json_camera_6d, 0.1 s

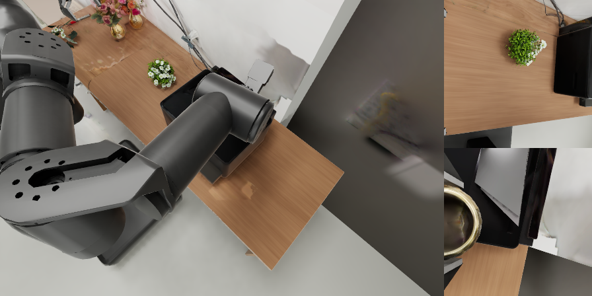R 74 -84 675, 22 -2 98, 86 48 -18, 76. L -515 -515 887, 43 68 59, -62 70 -36, 107. Camera 863, 4 -42 -90
{"right": {"position": [0.074, -0.084, 0.675], "rotation": [0.463, -0.879, -0.117, 0.860, 0.477, -0.181], "gripper": 0.076}, "left": {"position": [-0.515, -0.515, 0.887], "rotation": [0.655, 0.216, -0.724, -0.623, 0.697, -0.355], "gripper": 0.107}}

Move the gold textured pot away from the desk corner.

{"right": {"position": [0.060, -0.098, 0.680], "rotation": [0.439, -0.891, -0.112, 0.875, 0.453, -0.171], "gripper": 0.066}, "left": {"position": [-0.515, -0.515, 0.887], "rotation": [0.656, 0.217, -0.723, -0.622, 0.698, -0.355], "gripper": 0.107}}
